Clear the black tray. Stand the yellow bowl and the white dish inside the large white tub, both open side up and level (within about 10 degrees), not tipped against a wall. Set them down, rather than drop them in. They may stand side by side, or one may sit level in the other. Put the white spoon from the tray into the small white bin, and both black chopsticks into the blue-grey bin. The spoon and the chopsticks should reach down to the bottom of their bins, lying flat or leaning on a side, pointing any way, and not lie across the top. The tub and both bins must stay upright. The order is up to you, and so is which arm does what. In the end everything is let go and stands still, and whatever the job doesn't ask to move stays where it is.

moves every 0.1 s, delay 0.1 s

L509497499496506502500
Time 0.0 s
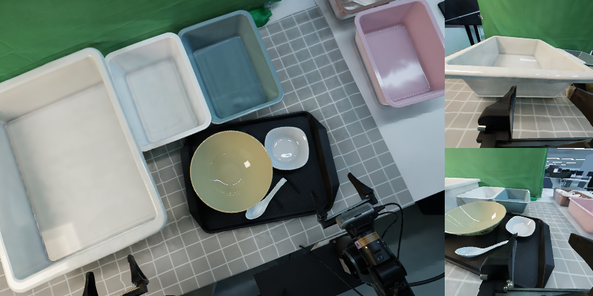C579 R569715268461531587590493543100 L433712218467527590593491537100

L519495499493512503500
L526492499490518505491
L529491499490521506491
L530493500490522506490
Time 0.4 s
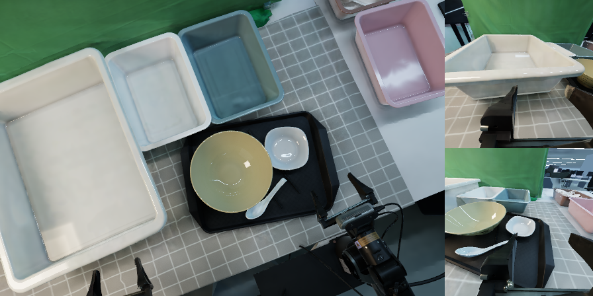C579 R569715268461531587590493543100 L439711217478533592597497524094

L529495501490522507494
L529496504490523508491
L530496506491523508494
L531497508492523508492
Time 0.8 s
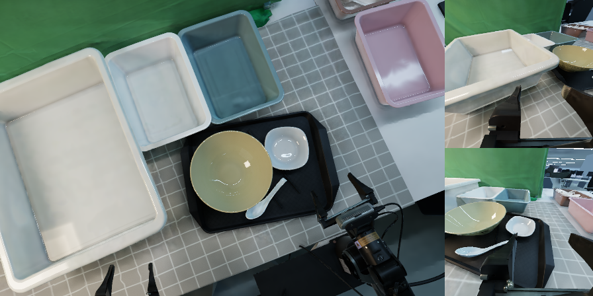C579 R569715268461531587590493543100 L448709218498542591600507499082

L531497509493523508494
L533497512494523508491
L534495515496523508494
L536494517497523509491
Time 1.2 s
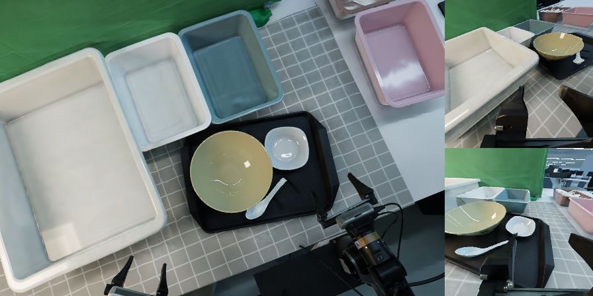C579 R569715268461531587590493543100 L458710220517552584594516471071

L538495518498522509494
L540496519498521510491
L540497520499520512493
L541497521499519512490
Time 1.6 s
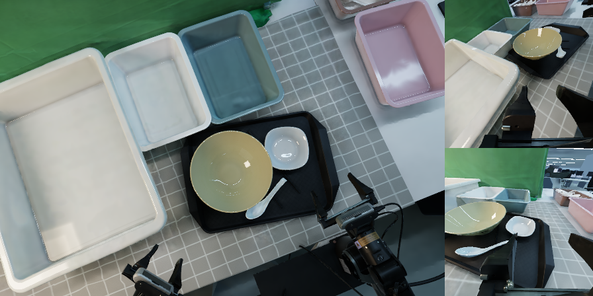C579 R569715268461531587590493543100 L470710225532559574581524446060

L542498521499519512493
L543500521499518511493
L544501521499518512500
L543502521501517513500
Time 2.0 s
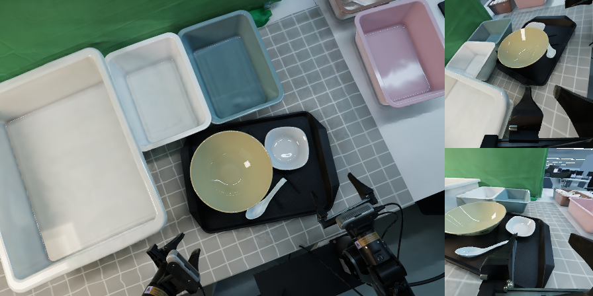C579 R569715268461531587590493543100 L483711231537566565564533430050

L543502521501517513500
L543504521501515513500
L542504521501514512500
L529504514501510509500
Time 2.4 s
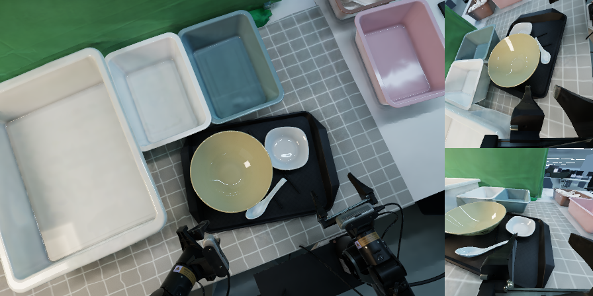C579 R569715268461531587590493543100 L496713238537572558544541420049

L524504512501508508500
L522505510500508508500
L523505511500508509500
L518504508500506507500
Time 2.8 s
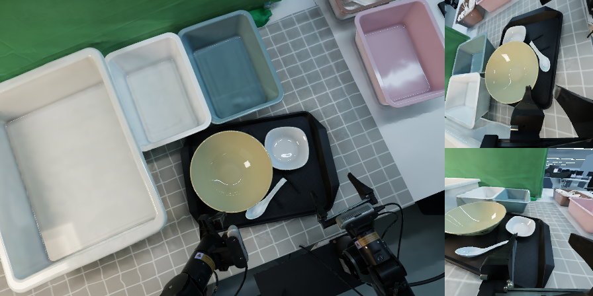C579 R569715268461531587590493543100 L505714242536575555531546417049

L515504506500505506500
L513504505500504505500
L512504504500504505500
L510503504500503504500
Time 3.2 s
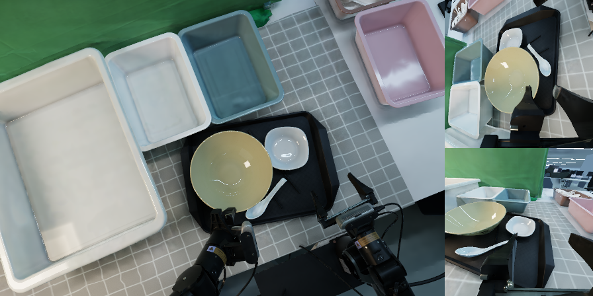C579 R569715268461531587590493543100 L509715244535577553524548415049

L509503503500503504500
L509502503500503504500
L510503503500503504500
L508502503500502503500
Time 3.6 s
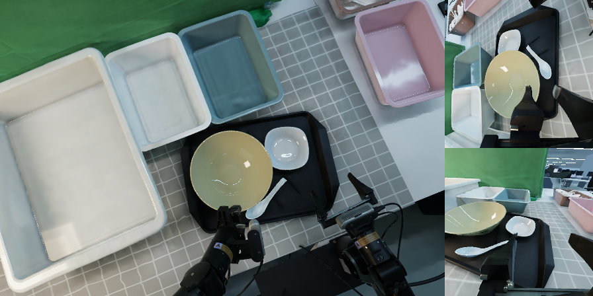C579 R569715268461531587590493543100 L512715245534578552519549415049

L505502502
L503502501
L502501500
L502501500
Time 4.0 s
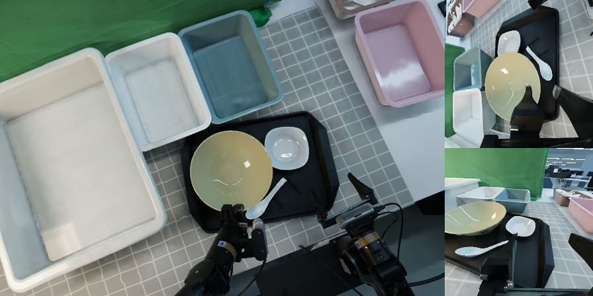C579 R569715268461531587590493543100 L513716246533579552518549415049

hold
hold
hold
hold
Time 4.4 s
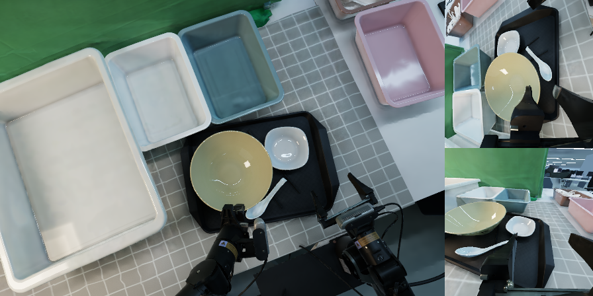C579 R569715268461531587590493543100 L514716246533579552517549415049

hold
L498513506
L496526512
L496533515
L495533515500500499500
L496526512
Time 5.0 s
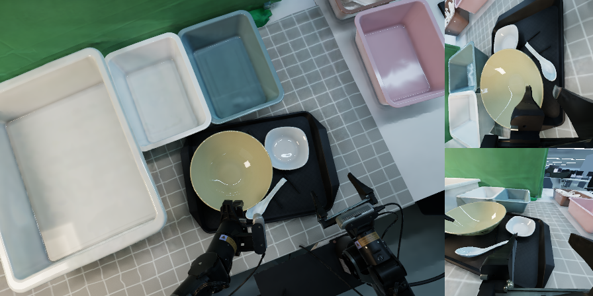C579 R569715268461531587590493543100 L513723249532580552515549414049

L497520510
L498513506
L499508504
L499505502500499498460
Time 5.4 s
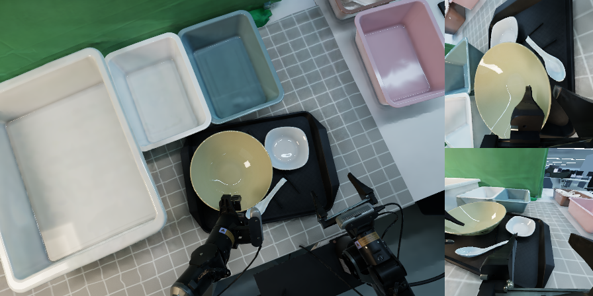C579 R569715268461531587590493543100 L512729252532579552514550415049

L499503501500499498460
L499502500499499498467
L498502499499499499486
L499502499
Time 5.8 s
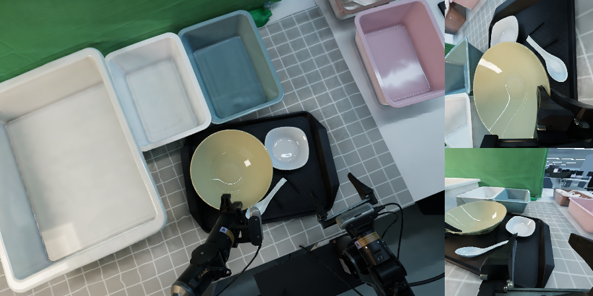C579 R569715268461531587590493543100 L512730253532579552515550415005

hold
hold
L497487500
L495472501
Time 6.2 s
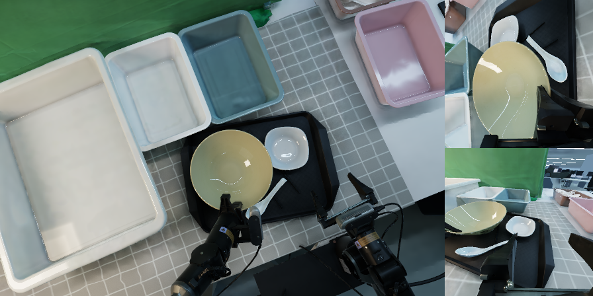C579 R569715268461531587590493543100 L512730253532579552516550415004

L490456504
L488442508
L489436511504501497497
L489438512505502497497
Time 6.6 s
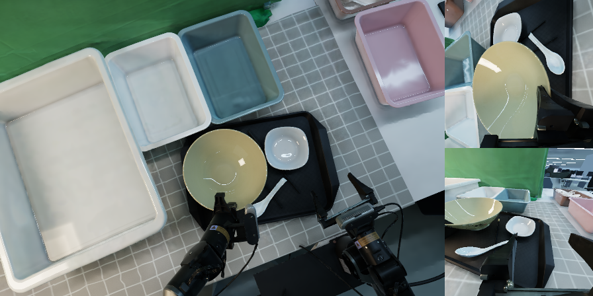C579 R569715268461531587590493543100 L508722253529582549516546413004

L493455509504502497497
L498469506504502498497
L502479504504502498497
L503481504505501498497
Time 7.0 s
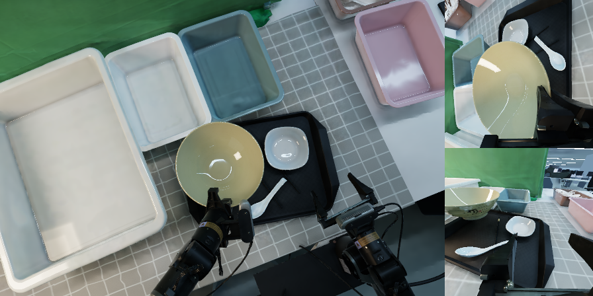C579 R569715268461531587590493543100 L505713254530583548516545412004

L504480505505501497497
L505480506506501497497
L504482505505501497497
L503488503503501498497
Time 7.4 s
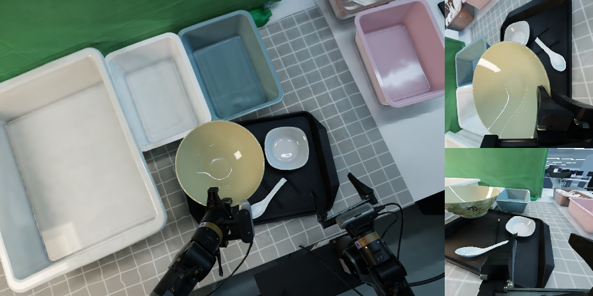C579 R569715268461531587590493543100 L505711255531581549516547413004

L502494502
L501498501
hold
hold
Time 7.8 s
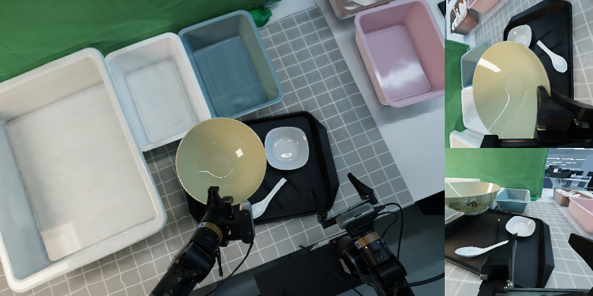C579 R569715268461531587590493543100 L505708255532580551516549414004

L488487506500497500497
L475474512499493501497
L462464517498490501497
L454461518497488502497
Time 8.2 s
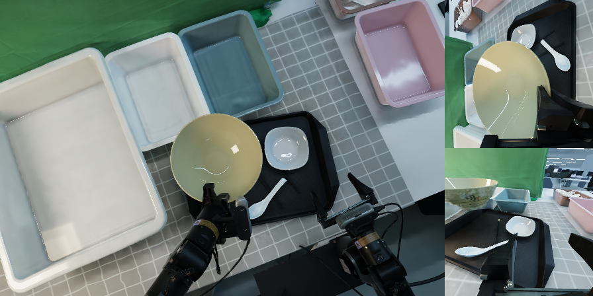C579 R569715268461531587590493543100 L502703258530580552519549415004

L451465516497488502497
L449468515497487502497
L452475513497487501497
L456480512498488501497
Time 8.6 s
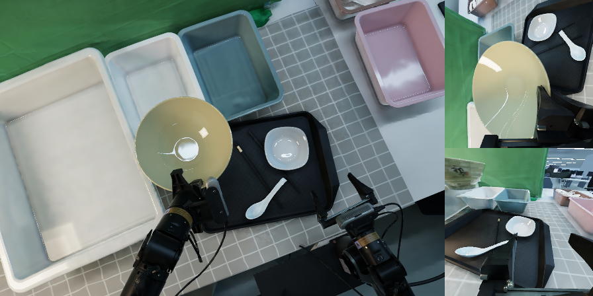C579 R569715268461531587590493543100 L486690265521580556531548418004

L461485510498489500497
L462489510498489500497
L460492510498488500497
L461495510498488501497
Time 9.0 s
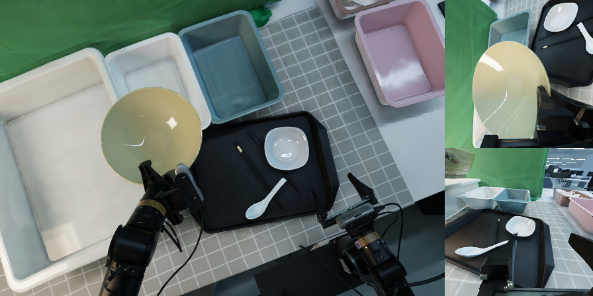C579 R569715268461531587590493543100 L473684269514580558542549423004

L459500510498488501497
L458505511497487501497
L459508510497487500497
L459513510496487500497
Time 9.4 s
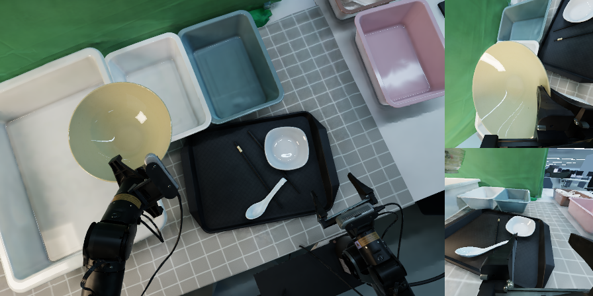C579 R569715268461531587590493543100 L459681273506579560552549430004

L458516510497487500497
L459517510497487500497
L460519512498487499497
L459522513498487499497
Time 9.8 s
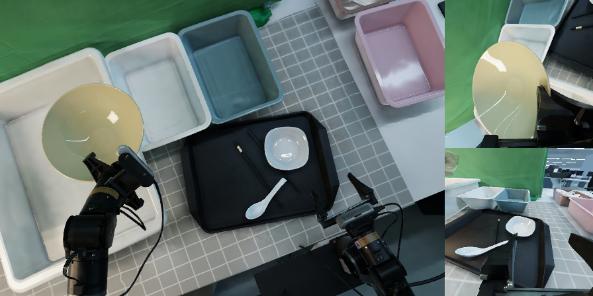C579 R569715268461531587590493543100 L446684275498581559561548437004

L461523512498488500497
L461526512498488500497
L462528513499489500497
L462528513499489500497
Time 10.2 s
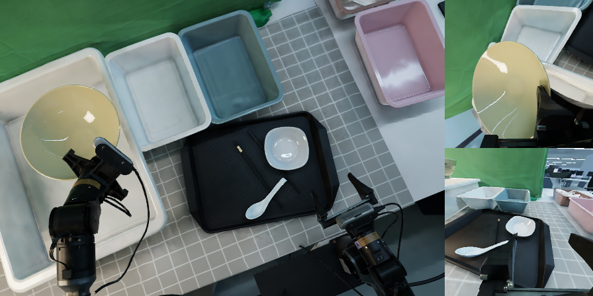C579 R569715268461531587590493543100 L434689279490581558569547445004

L462529513499490500497
L462531513499490500497
L464530513499491500497
L465533512500492500497
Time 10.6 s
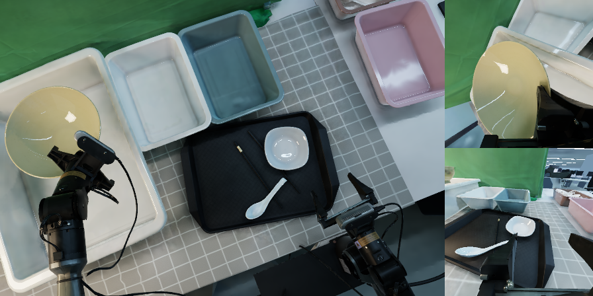C579 R569715268461531587590493543100 L422696283484581557575547453004

L466534511500492500497
L468534510500492500497
L472539508500493500497
L476543506500495500497
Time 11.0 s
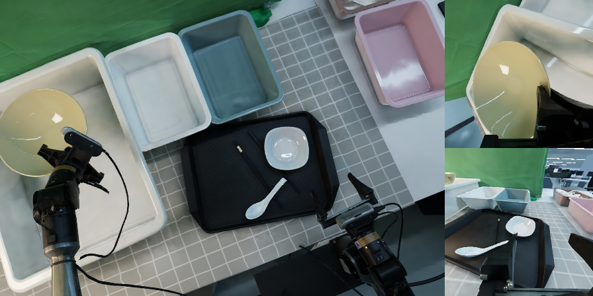C579 R569715268461531587590493543100 L412705287480580556578548460004

L480543505500496500497
L487531503
L493527501
L496525500
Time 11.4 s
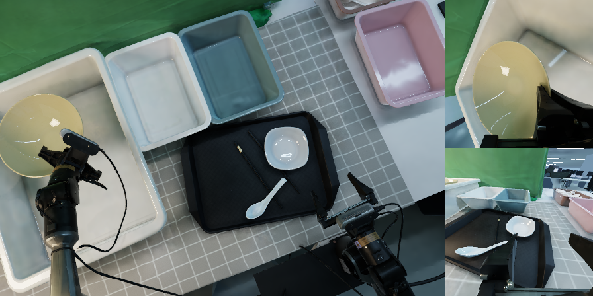C579 R569715268461531587590493543100 L407716289478580556580548463004

L497525500
L497525499
L497519498
L498516498
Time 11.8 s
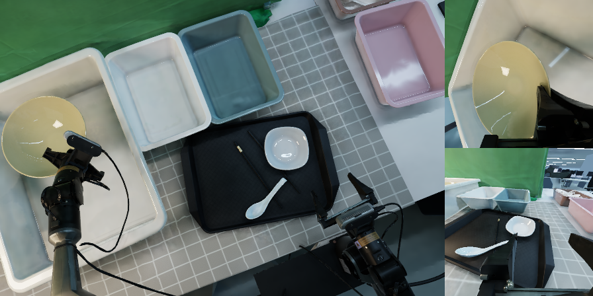C579 R569715268461531587590493543100 L406722289477580556580548463004

L498515498
L498516498
L499517498
L499517497
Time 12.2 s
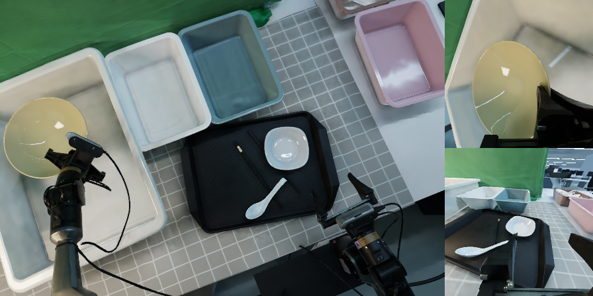C579 R569715268461531587590493543100 L406724289477579557579549464004

L499515497
L499514498
L499511498498499500529
L499509498498499500529
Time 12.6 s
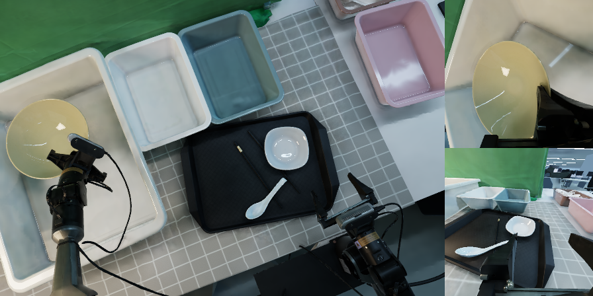C579 R569715268461531587590493543100 L406726289477579557579549464008

L499510497498499499520
L501512495497498498500
L502513494496498498500
L502513494496498498500
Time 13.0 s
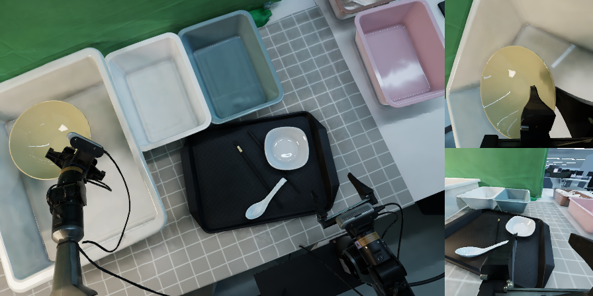C579 R569715268461531587590493543100 L405725290476578558578551465032

L501513494496499498500
L501512494496500498500
L502510494497500499500
L502507496
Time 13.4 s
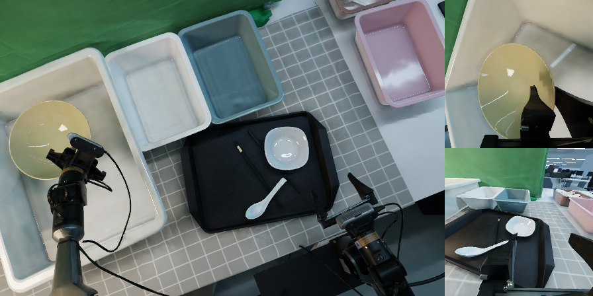C579 R569715268461531587590493543100 L405727289476579557579550464032

L501503498
hold
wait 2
L505487498
L511475496
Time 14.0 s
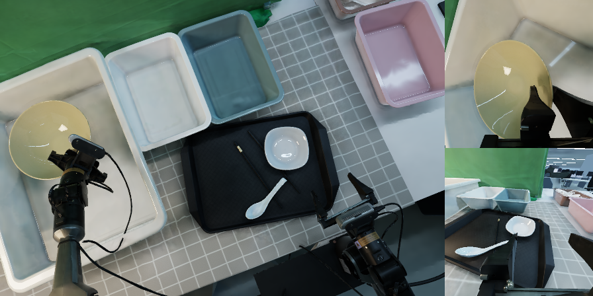C579 R569715268461531587590493543100 L406729288476580555580549464032

L519463496500499498500
L525455499502499497500
L536451501503497494500
L545451501503495491500
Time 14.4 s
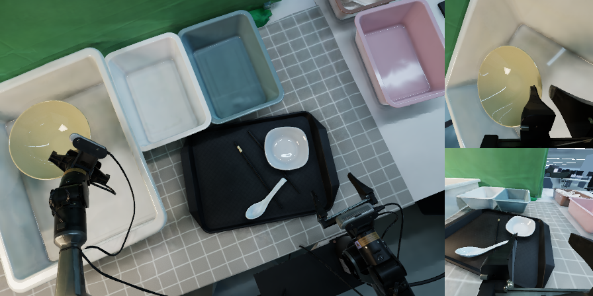C579 R569715268461531587590493543100 L411720286477581553581546464032

L553453500502493487500
L556456498502493486500
L553464497501493485500
L550470497501493486500
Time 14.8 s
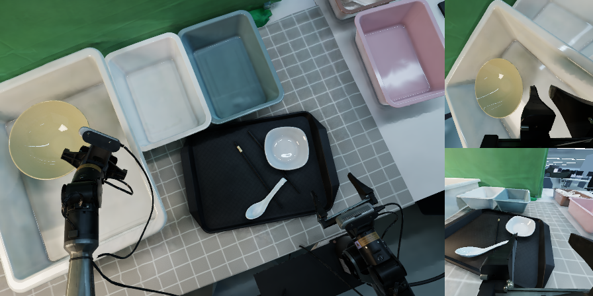C579 R569715268461531587590493543100 L427707286484584552589536470032

L545475497501494487500
L545481498501494487500
L546484499501494486500
L547486500501494486500
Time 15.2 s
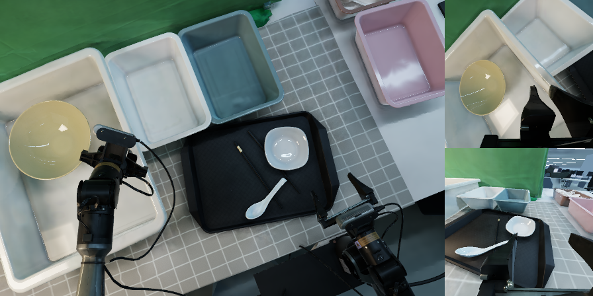C579 R569715268461531587590493543100 L442702285491586550595523477032

L547491502500495485500
L548496503500495485500
L547500504499496486500
L547505504498496486500
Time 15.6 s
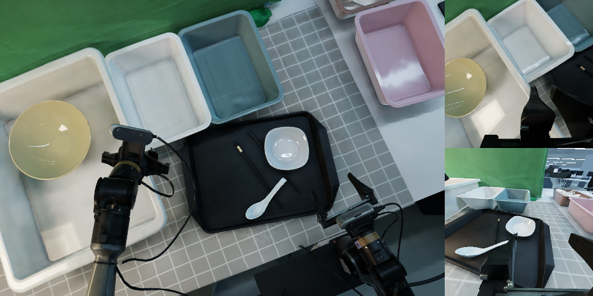C579 R569715268461531587590493543100 L456700285501587549598509483032

L547507505498495486500
L546508505498495486500
L547509505499495486500
L547509505499496486500
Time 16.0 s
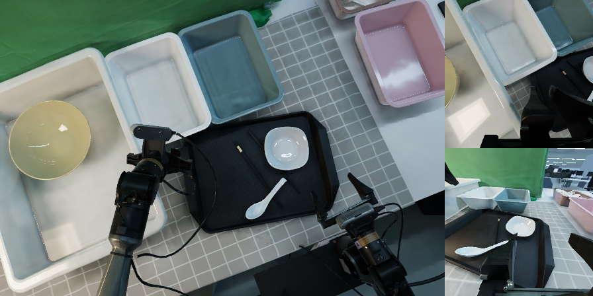C579 R569715268461531587590493543100 L470704286510588546599495489032

L546508507500496486500
L547509506500496486500
L547509507500495486500
L547508506500495486500
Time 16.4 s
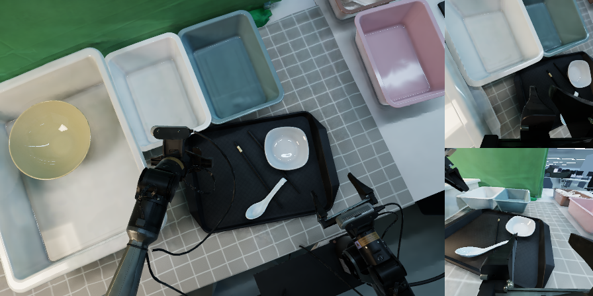C579 R569715268461531587590493543100 L484709286519588543598481495032

L547510506500495486500
L547510506500495486500
L546510505500495486500
L546510504500495486500
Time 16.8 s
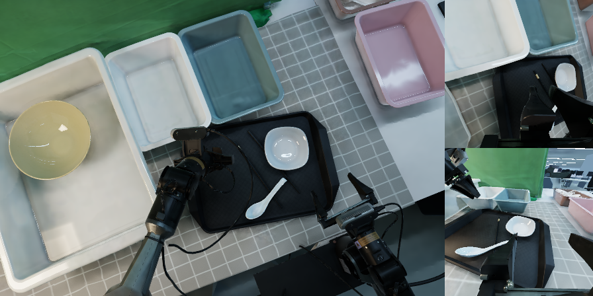C579 R569715268461531587590493543100 L497714287528586542595468501032

L546510504500495486500
L545511504500495487500
L545512504500494487500
L541510504500495488500
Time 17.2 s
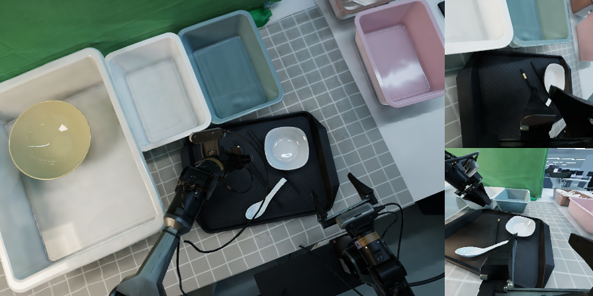C579 R569715268461531587590493543100 L511719287537583542590457508032

L536507504500495489500
L530503504501496491500
L524499505502497492500
L521496506502498493500
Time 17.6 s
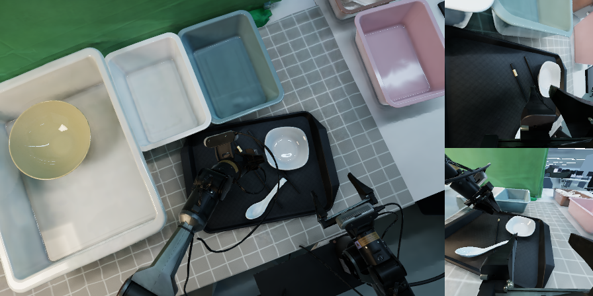C579 R569715268461531587590493543100 L521724287542581542585449514032

L519496506502499494500
L517496505502499494500
L516495504503499495500
L515495504503499495500
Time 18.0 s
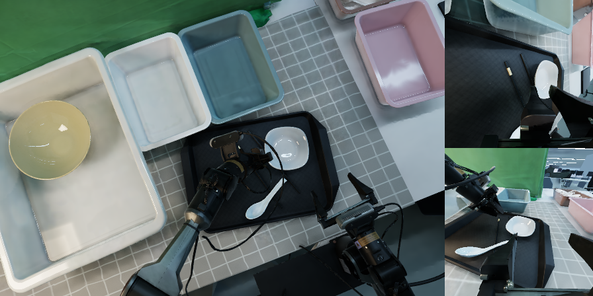C579 R569715268461531587590493543100 L525726287544579542582446516032

L515495505503499495500
L514496505502498495500
L512495504502499496500
L509493504503499497500
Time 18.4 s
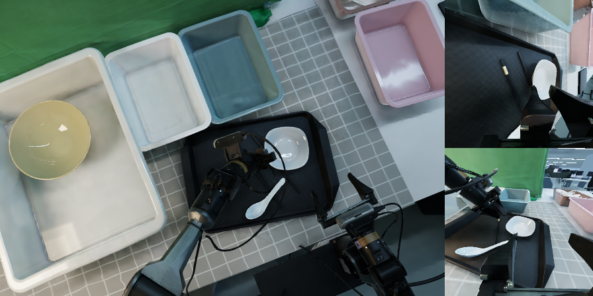C579 R569715268461531587590493543100 L528727287546578542581443517032

L507492504503500498500
L506491505503500498500
L506492504503500498500
L505493503503500498500
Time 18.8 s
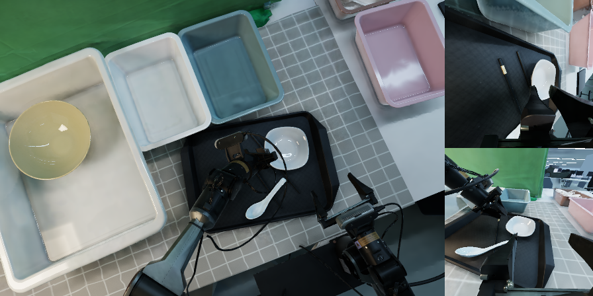C579 R569715268461531587590493543100 L529727288546578543580443518032

L504494503503500499500
L503495502
L502497501
L501498501
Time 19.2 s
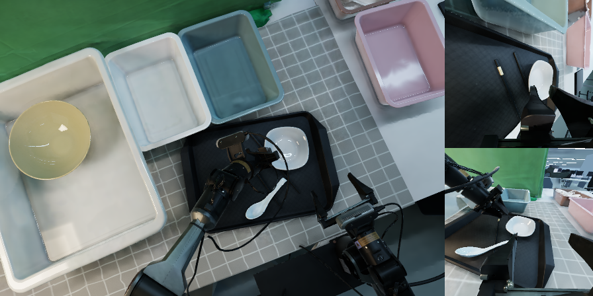C579 R569715268461531587590493543100 L530726288547576544579441517032

hold
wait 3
L503513501
L506526501500501500500
L509535501
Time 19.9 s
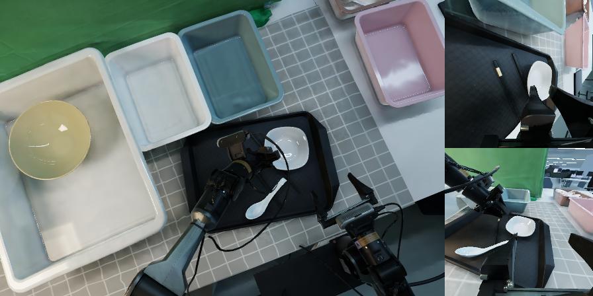C579 R569715268461531587590493543100 L531726289548575545579441516032

L511539499
L511533499
L510526499
L506517499
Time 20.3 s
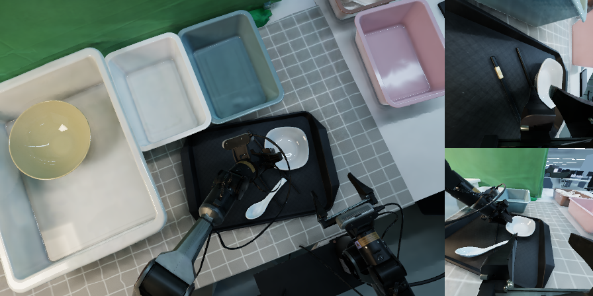C579 R569715268461531587590493543100 L534736290547576545579441516032

L504509500
L502504500499500500468
L502503500499500500468
L501503499499500500482
